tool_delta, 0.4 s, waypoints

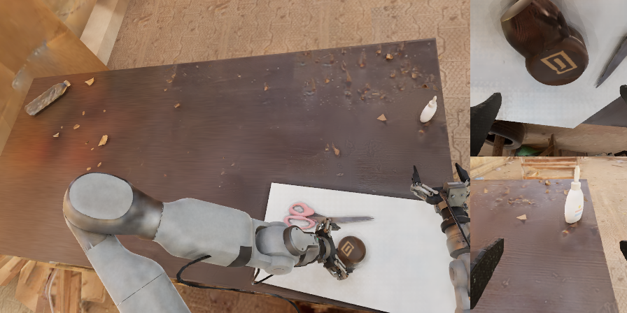R 283 915 338, 2 27 96, 100 2 -3, 100. L 30 920 131, 51 85 10, -20 0 98, 100. Camera 1018, -27 87 42, 96 29 0

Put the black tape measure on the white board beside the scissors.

L479498416499499500501
